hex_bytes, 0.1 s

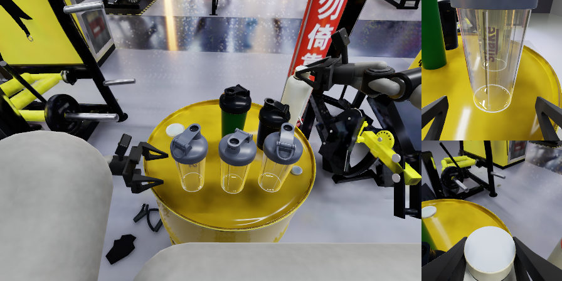R 280 301 590, -73 27 63, 66 1 75, 43. L -136 478 360, 100 9 0, 0 1 -100, 89. Base. Camera 545, 0 71 70, 100 -1 0

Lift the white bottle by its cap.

800800800800800800FFF800800800800800800002800800800
